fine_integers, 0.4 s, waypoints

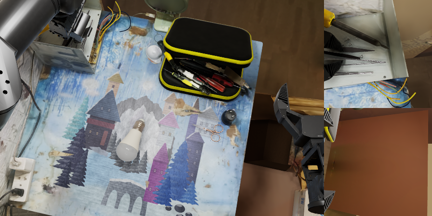R 482 -236 255, 97 12 -22, 13 -99 2, 94. L 584 322 112, 14 21 -97, -23 -94 -24, 14. Camera 190 35 1000, 25 3 -97, 12 -99 0
48219,-23571,25514,-23979,-1772,-19260,9440,58445,32164,11235,-28824,3629,-1667,1434

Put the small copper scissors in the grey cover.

47387,-21010,23020,-24460,-3741,-18280,9440,57917,30714,14384,-28781,4212,-1530,1464
